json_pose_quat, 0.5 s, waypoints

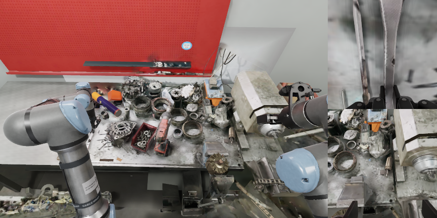R 375 -412 441, 51 -1 -86, 1 -100 1, 87. L 574 460 24, -35 -1 -94, 3 -100 0, 14. Camera -52 -24 959, 67 3 -74, 5 -100 1
{"right": {"position": [0.375, -0.412, 0.441], "rotation": [0.006, 0.964, 0.006, 0.265], "gripper": 0.087}, "left": {"position": [0.574, 0.460, 0.024], "rotation": [0.002, 0.984, 0.017, -0.175], "gripper": 0.014}}

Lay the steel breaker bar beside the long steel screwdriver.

{"left": {"position": [0.574, 0.460, 0.021], "gripper": 0.029}}
